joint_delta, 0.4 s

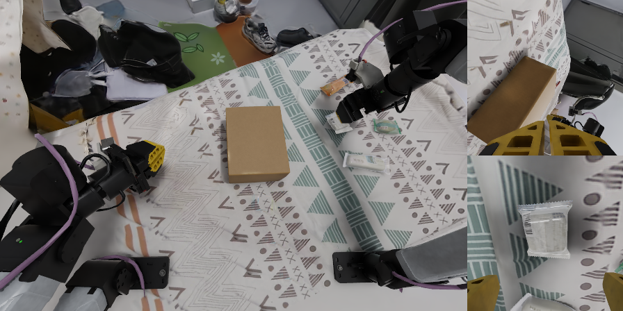R joints 2 113 95 -67 0 -18, 395 -294 92, 8 1 -100, 35 -94 2, 75. L joints -3 51 24 -5 32 -93, 275 208 151, 70 -56 -45, 55 1 83, 3. Camera 138 48 551, 29 -1 -96, -2 -100 1

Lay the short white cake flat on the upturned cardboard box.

R504521447581501494501 L500500500502502500501
